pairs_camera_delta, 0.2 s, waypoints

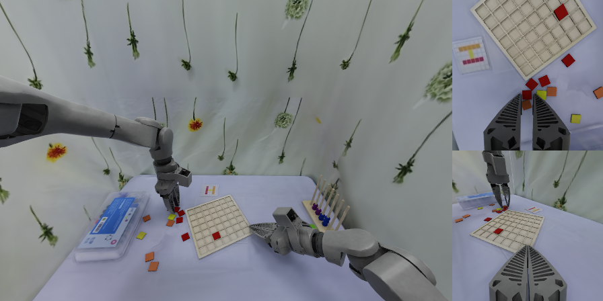R 99 294 624, -59 21 78, 69 -37 62, 0. L -223 244 718, 0 86 50, -22 49 -84, 30. Base. Camera 590, -1 -86 -50

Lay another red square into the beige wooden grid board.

R: position x=+1 y=+3 z=+1 rotation rx=-0.3 ry=+0.8 rz=+0.0 | L: position x=+1 y=+0 z=+0 rotation rx=+0.0 ry=+0.1 rz=+0.3 grip=+1 | base forward=+0 left=+0 turn_left=+0.0
